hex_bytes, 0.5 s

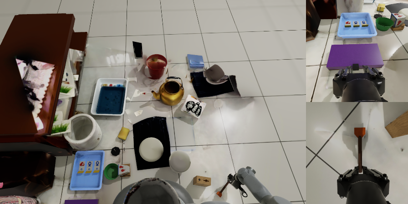R 566 1508 145, -1 100 -1, -70 0 71, 12. L -509 1468 -111, -1 76 64, 100 0 1, 39. Camera 1542, 0 88 48, 100 0 0

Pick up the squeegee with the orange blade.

8508C950276F7CB791FFFA129FE8626FC83580B9F4
